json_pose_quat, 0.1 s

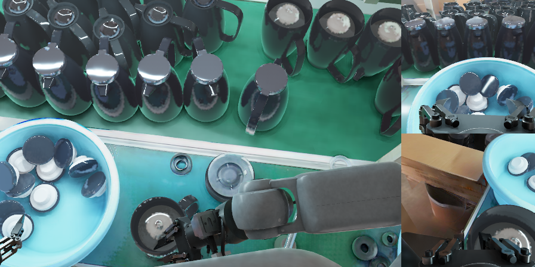R 184 41 169, -11 64 -76, 98 18 1, 25. L 304 350 231, 80 -18 -57, -25 -97 -4, 89. Camera 109 -38 1087, 34 -5 -94, -14 -99 0
{"right": {"position": [0.184, 0.041, 0.169], "rotation": [0.265, -0.598, -0.722, -0.226], "gripper": 0.025}, "left": {"position": [0.304, 0.350, 0.231], "rotation": [0.039, 0.878, -0.122, 0.462], "gripper": 0.089}}

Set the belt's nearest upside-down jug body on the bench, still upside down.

{"right": {"position": [0.186, 0.027, 0.179], "rotation": [0.263, -0.603, -0.720, -0.222], "gripper": 0.027}}
